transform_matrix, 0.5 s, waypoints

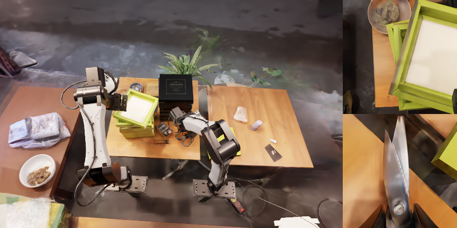R 305 -112 30, 33 -36 -87, -70 -71 3, 27. L 274 266 317, 47 1 -88, -1 -100 -2, 98. Camera -162 10 1000, 51 1 -86, 5 -100 3
right matrix: 0.636 -0.700 0.325 0.305 -0.601 -0.713 -0.361 -0.112 0.485 0.034 -0.874 0.030; gripper: 0.027
left matrix: 0.884 -0.012 0.467 0.274 -0.020 -1.000 0.011 0.266 0.467 -0.019 -0.884 0.317; gripper: 0.098

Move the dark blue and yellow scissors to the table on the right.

right matrix: 0.623 -0.701 0.347 0.308 -0.607 -0.713 -0.350 -0.110 0.493 0.008 -0.870 0.048; gripper: 0.017
